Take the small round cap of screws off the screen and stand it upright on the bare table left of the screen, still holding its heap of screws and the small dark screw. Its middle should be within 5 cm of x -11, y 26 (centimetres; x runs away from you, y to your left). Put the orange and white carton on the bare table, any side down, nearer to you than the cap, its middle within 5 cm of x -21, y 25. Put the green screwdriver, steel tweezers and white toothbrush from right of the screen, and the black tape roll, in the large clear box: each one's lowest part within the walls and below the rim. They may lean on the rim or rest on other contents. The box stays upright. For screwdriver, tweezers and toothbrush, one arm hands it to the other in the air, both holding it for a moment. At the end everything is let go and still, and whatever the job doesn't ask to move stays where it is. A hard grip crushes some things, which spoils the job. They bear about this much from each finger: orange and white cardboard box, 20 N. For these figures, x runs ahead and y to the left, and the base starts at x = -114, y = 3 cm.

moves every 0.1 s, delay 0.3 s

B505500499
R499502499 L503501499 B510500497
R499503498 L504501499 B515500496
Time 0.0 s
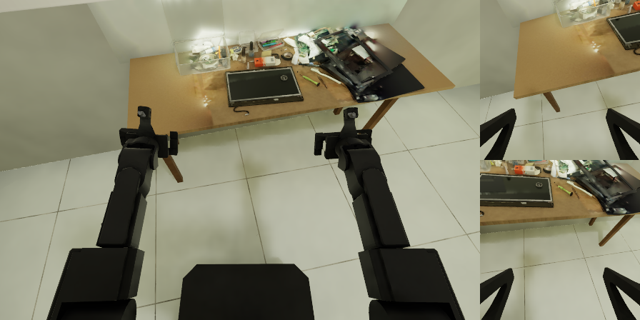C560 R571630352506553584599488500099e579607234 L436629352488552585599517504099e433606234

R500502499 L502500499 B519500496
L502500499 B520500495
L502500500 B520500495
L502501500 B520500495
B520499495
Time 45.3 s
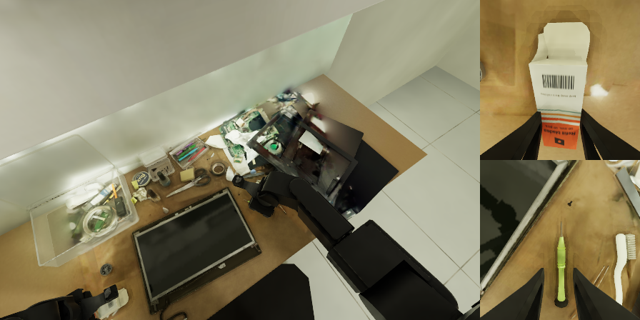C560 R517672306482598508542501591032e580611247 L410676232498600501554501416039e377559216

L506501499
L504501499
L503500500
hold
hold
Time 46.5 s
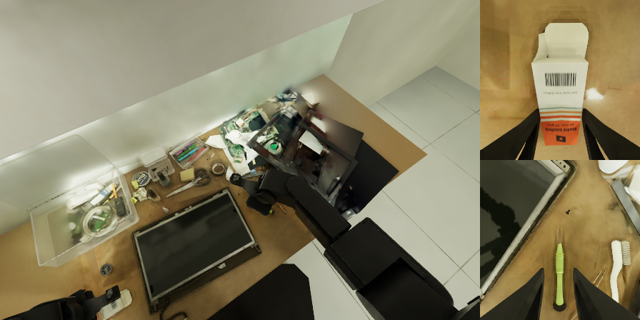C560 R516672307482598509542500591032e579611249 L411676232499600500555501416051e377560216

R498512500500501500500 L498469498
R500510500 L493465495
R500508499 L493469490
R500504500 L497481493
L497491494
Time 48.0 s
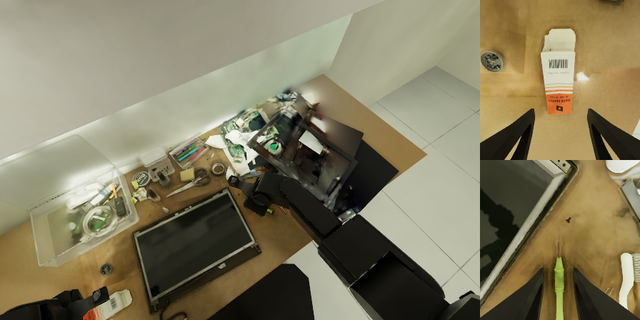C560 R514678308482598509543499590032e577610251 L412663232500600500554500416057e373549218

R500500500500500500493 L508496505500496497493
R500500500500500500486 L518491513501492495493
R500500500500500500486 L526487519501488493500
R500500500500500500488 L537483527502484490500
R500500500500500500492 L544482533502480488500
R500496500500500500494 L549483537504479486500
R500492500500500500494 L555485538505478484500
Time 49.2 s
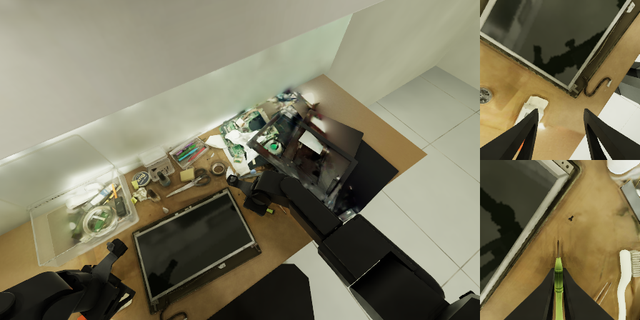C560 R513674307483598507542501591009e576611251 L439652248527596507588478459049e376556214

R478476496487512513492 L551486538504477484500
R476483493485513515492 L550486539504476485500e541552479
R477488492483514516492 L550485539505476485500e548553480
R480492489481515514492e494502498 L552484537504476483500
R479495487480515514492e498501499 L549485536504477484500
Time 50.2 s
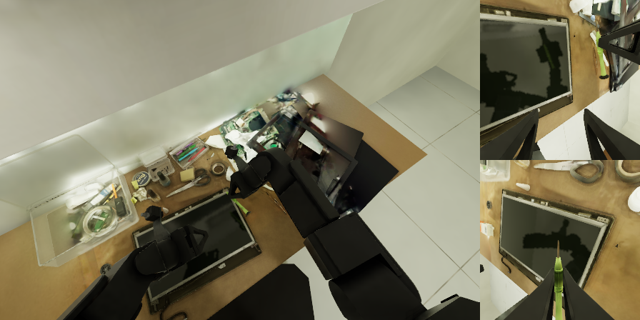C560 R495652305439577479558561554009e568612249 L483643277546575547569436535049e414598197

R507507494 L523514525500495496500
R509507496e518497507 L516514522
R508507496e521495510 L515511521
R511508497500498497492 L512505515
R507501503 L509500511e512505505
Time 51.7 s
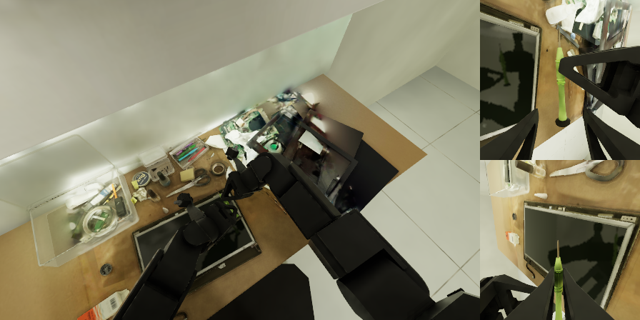C560 R491651302432569475556571543009e572611251 L497648291545570556557429542049e435609201

hold
L501502502500500500495
L502503503500500500495
L505506505500500500490
L506509507500500500490
L507509506500500500490
L505508505500500500490
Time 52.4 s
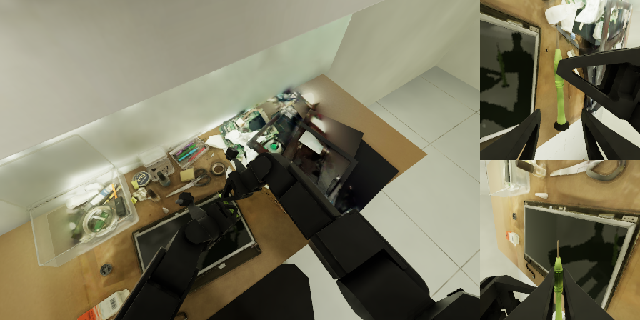C560 R491651302432569475556571543009e571611252 L498649292546570556557429542043e436610202

L503505501500500500490
L501503500500500500490
L502501499500500500490
L501501499499500500490
L501500499499500500492
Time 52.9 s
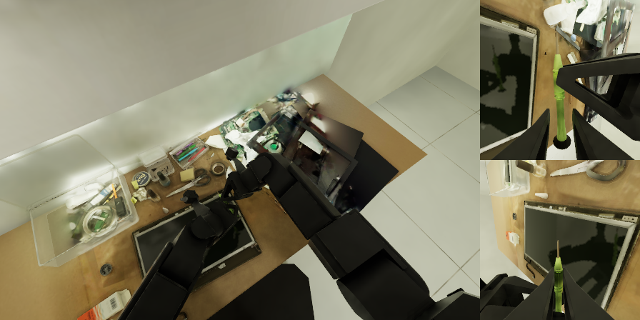C560 R491651302432569475556571543009e572611252 L499652295545569556557429542022e438611204

L501500500500500500494
L501499500500500500495
L500500500500500500495
L501499500500500500495
L500500500500500500505
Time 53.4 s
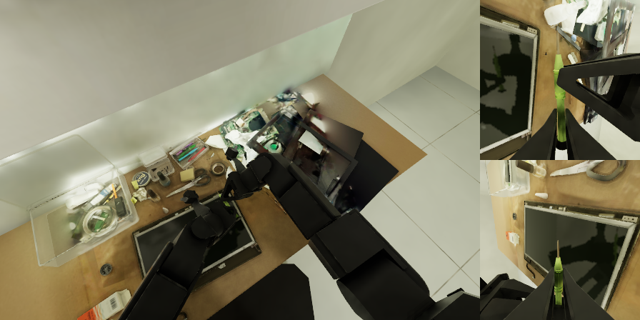C560 R491651302432569475556571543009e572611252 L499652295545569556557429542008e438611204

R500500500500500500524
R500500500500500500524
R500500500500500500518
hold
hold
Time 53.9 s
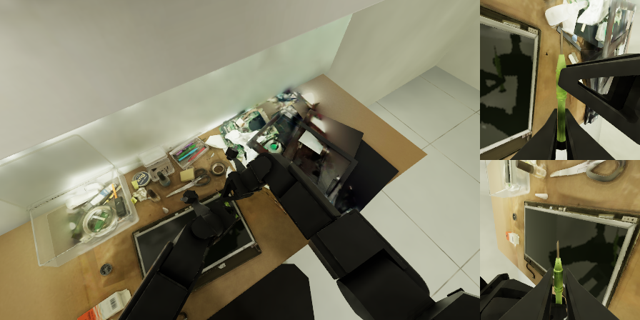C560 R491651302432569475556571543021e572611252 L499653295545570556557429543008e438611205

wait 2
R503497501 L499500500
R506494502 L497500500
R514492505502500497500 L488500500499501502500
R521490508504500495500e526492512 L478501500497501504500
R530491510507499490500e535488516 L462500501496500506500
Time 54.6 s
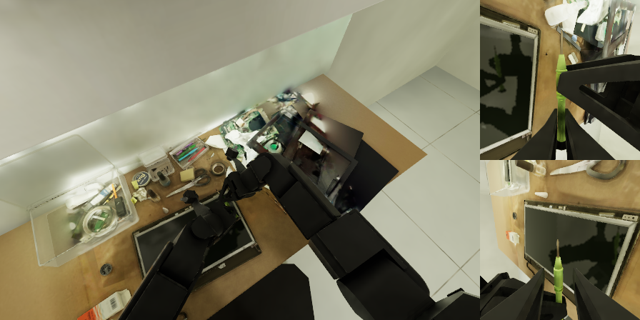C560 R491651302432569474556571542031e573611252 L499653295545570556557429542008e437611205

R540494512510496484500 L446497505497500509500
R538494515514496483500 L434496506496501511500
R536498511515495480500e530484516 L431495506495501511500
R539502508514495478500e531481519 L427495507496501511500e457481506
R544503512516493476500 L428495505495501511500e459479505
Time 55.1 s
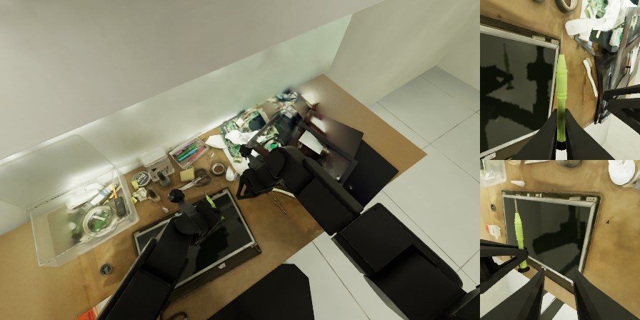C560 R506650305446582479567556548031e584607255 L486654293541577549562437547008e429608206

R536506510513495480500 L427497504495500512500
R528510507511495483500 L427495505495501512500
R521518507508496487500e509490513 L425496505494500512500
R517524508506498490500e505491514 L425497504493500512500
R513529509504499493500 L425499502492500512500
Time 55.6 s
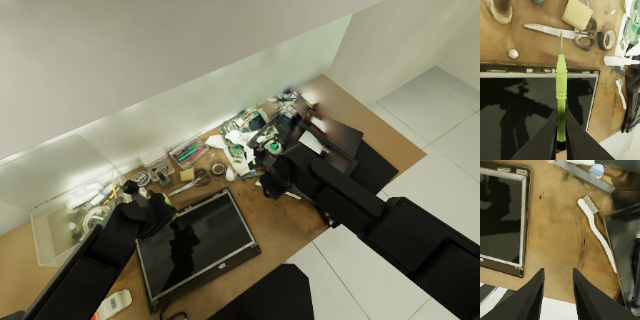C560 R526655308483599498577514562031e596601260 L454652294529587539572453551008e410599209

R507532506501500496500 L424499503493500513500
R502529502 L425499500494500512500e474472504
R498524502 L426499496493500511500e477473501
R491512502 L427503487493499511500
R492504501 L426505479493499511500
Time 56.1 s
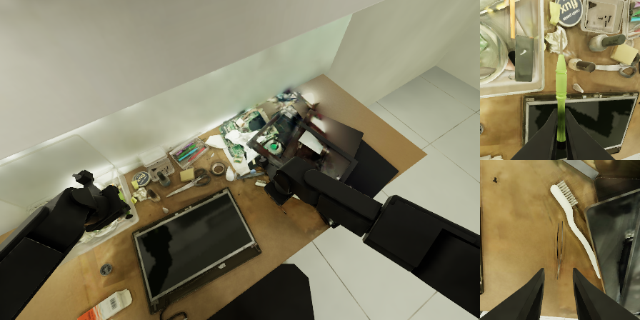C560 R533667310495600505576500565031e597599263 L422650295515595528580472553008e393585213

R493499502 L428508469492499510500
R493499502 L431512459491499509500
R493499503 L439515461492498508500
R493499503 L444516466493498508500
R494499502 L458521474495499505500
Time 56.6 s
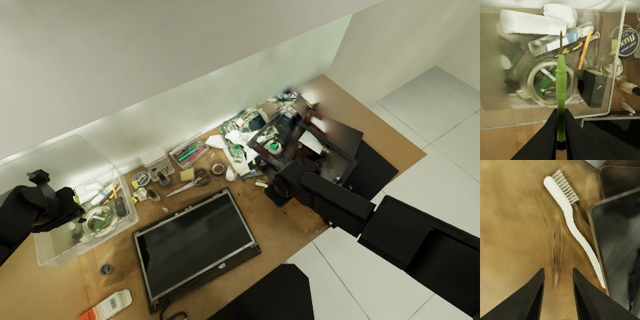C560 R534672310496600504577500564031e595599264 L389652288501598520584489553008e384573211

R497498502e500497506 L465525476495498505500
R499499502e502496506 L476530481495498504500
R501498503 L488534488497499502500
R503499502 L497532497e513523507
R503500501 L500530496
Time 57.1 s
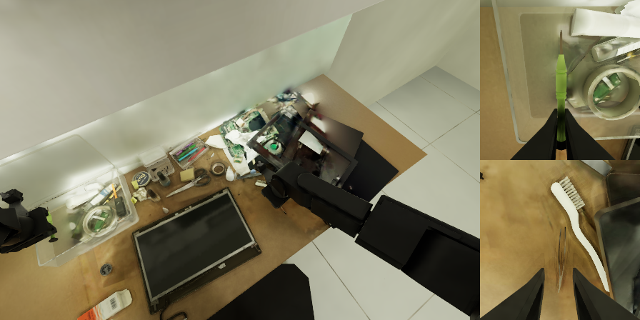C560 R531672310496600505576500565031e594599264 L372660279493599515584498554008e383570210

L499524496
L495517497
L496511498
L498509498
L499506497
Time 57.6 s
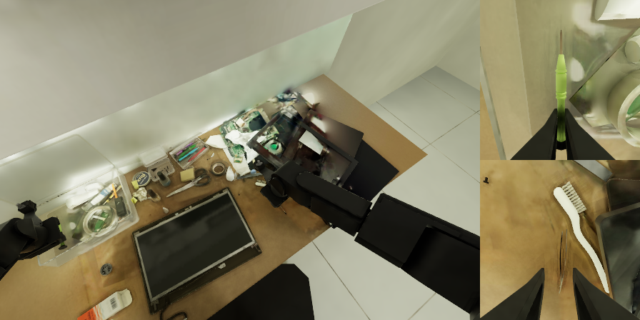C560 R531672311495600505576500565031e594599265 L371674278492599514584499554008e387577212

L499503498
L499502499
hold
hold
hold
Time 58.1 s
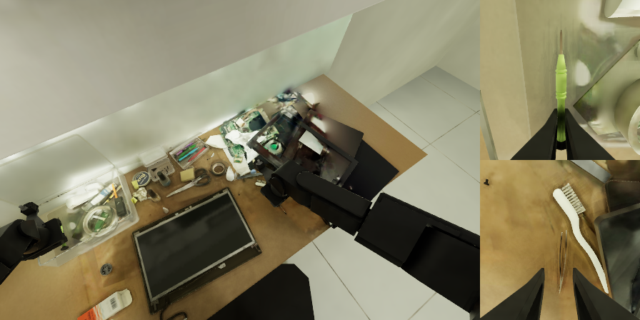C560 R531672311495600505576500565031e594599265 L370676278492599513584499555008e388578214

hold
hold
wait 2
R500502500500501500500 L500500500500500500514
R501504500500502500500 L500499500500500500513
R501509500500503500500 L500491500499500500509
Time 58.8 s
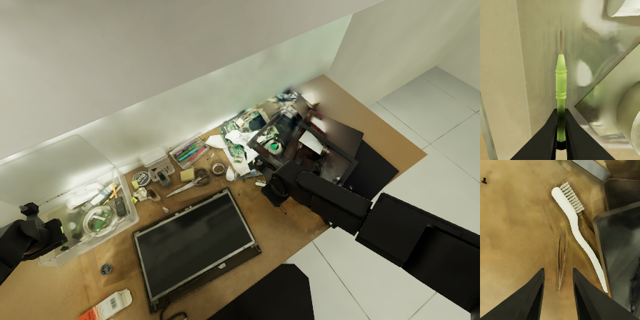C560 R531672311495600505576500565031e594599265 L370676277492599513584500555008e388578214

R502513499500504500500 L500483500
R500515497499503500500 L499464500
R498515496 L496449496
R495513496 L489446495500502503500
R490510494 L494452500501502502500
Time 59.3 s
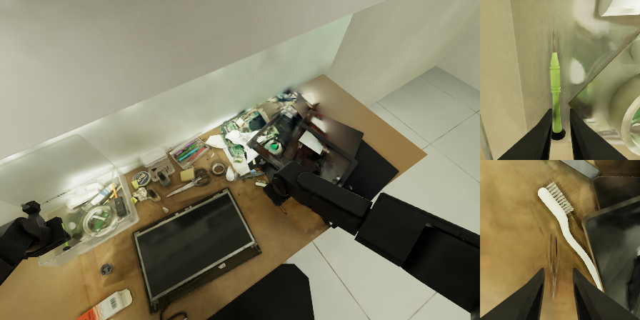C560 R534674313496600507578498562031e594599265 L373674278493599512583499556019e387577213

R489506494 L500473499
R490505494 L499490496
R491505494 L497497494
R491504494 L496498493
R491504494 L496498493
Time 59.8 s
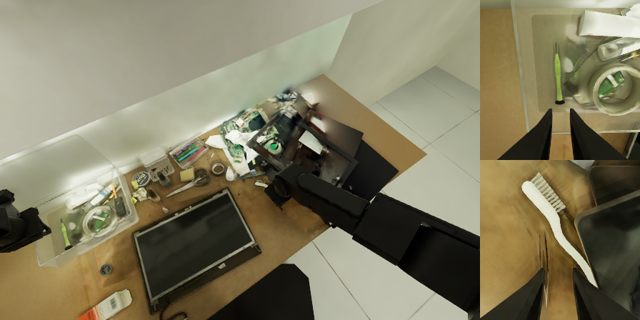C560 R535677313497600507579498561031e593599266 L372656279492599514584499555019e382567207

R491504494 L496498493
R493503496 L496497496
R498502498 L497497499
R501502498
R500502498
R501502498
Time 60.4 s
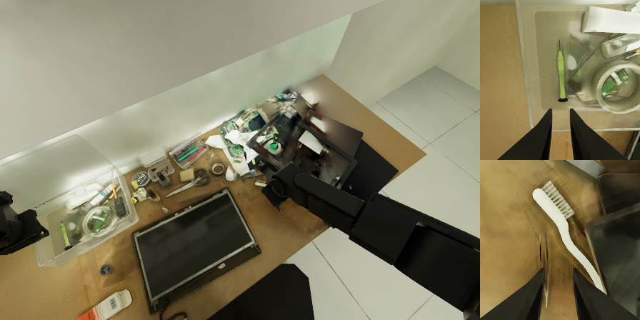C560 R532677313496600507579499562031e592600266 L371655277492599512584500555019e381566207

R500502498
R500502498
R500502498
R500502498
R501502498
R500502498
R501502498
R501499498
R501496498
R499488498
R497481498
R492478497
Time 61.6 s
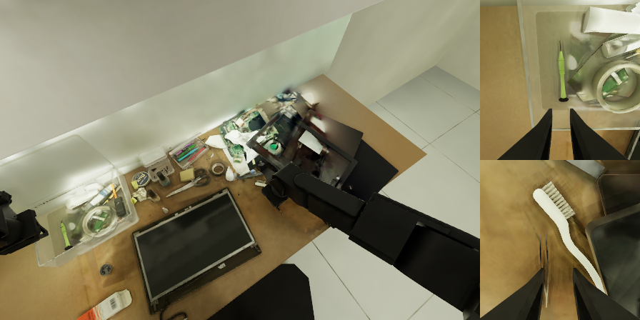C560 R532677313496600506579499562031e592600266 L371655277492599512584500555019e381566207

R492479496502500501500
R496491496
R497502496
R500509497
R502511497
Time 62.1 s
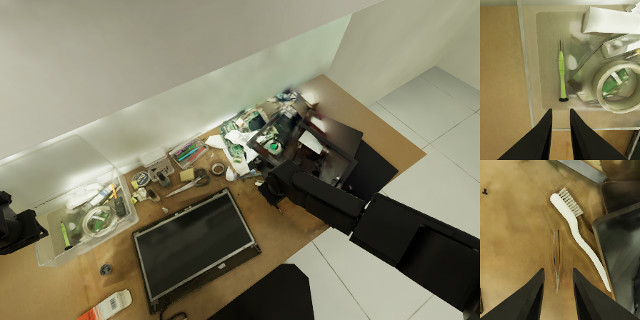C560 R529671311497600506579499561031e592600266 L371655277492599512584500555019e381566207

R501507497
R497502497
R496499497
R497499497
R497499498
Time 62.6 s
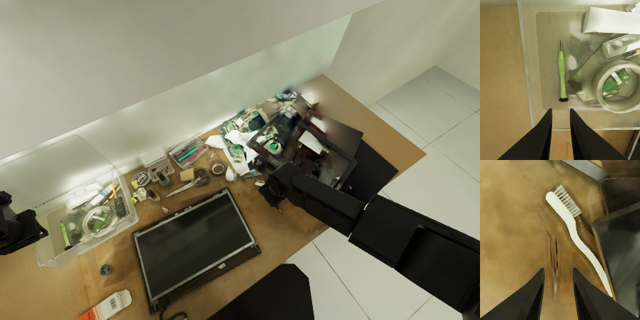C560 R530674312497600506580499560031e592600265 L371655277492599512584500555019e381566207

R497499497
R497499498
R498499498
hold
hold
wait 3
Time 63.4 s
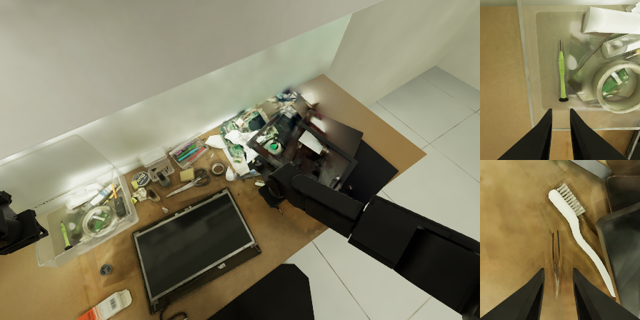C560 R530674311497600506580499560031e591600265 L371655277492599512584500555019e381566207

hold
R500501500
R499501501
R498502502
R497504502
R497505503
R500507503
R502507503
R502507504
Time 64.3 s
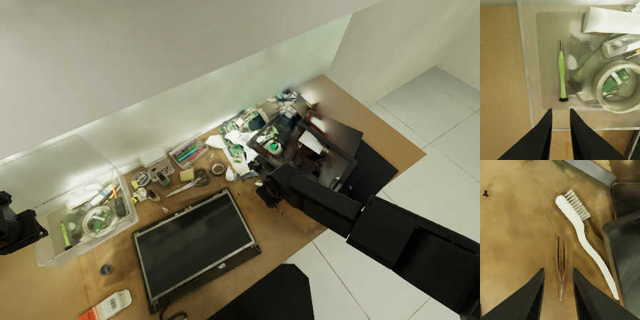C560 R528674311495600507579500561031e590601265 L371655277492599512584500555019e381566207

R502506504
R502505503
R502503504
R501502503
R501500504
